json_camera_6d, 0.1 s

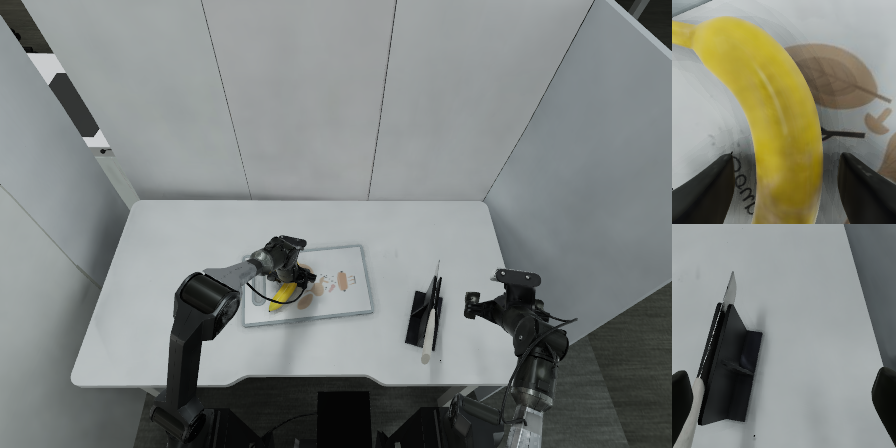R 336 164 840, 6 -8 99, 99 11 -5, 99. L -127 162 1125, 1 44 90, 97 21 -11, 59. Camera 1050, 2 -57 -82
{"right": {"position": [0.336, 0.164, 0.840], "rotation": [0.105, -0.990, -0.089, 0.993, 0.110, -0.052], "gripper": 0.099}, "left": {"position": [-0.127, 0.162, 1.125], "rotation": [0.235, -0.875, 0.423, 0.972, 0.208, -0.109], "gripper": 0.059}}

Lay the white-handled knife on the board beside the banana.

{"right": {"position": [0.336, 0.164, 0.840], "rotation": [0.106, -0.990, -0.089, 0.992, 0.111, -0.052], "gripper": 0.100}, "left": {"position": [-0.118, 0.142, 1.092], "rotation": [0.220, -0.904, 0.368, 0.974, 0.186, -0.125], "gripper": 0.060}}
